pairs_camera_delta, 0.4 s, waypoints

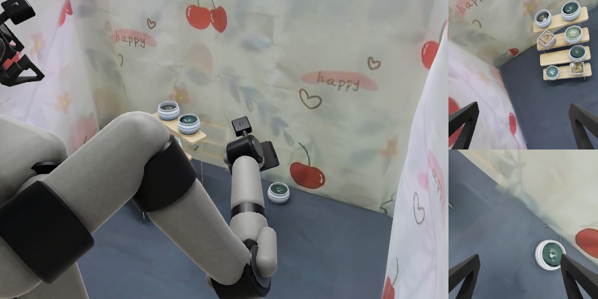R 72 38 1075, 1 16 99, 95 -31 4, 78. L -400 -179 809, 34 13 93, 61 72 -33, 89. Camera 818, 0 -81 -58

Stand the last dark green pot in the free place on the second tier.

R: position x=+63 y=+39 z=+36 rotation rx=+5.8 ry=+13.7 rz=+26.0 grip=+1 | L: grip=+1
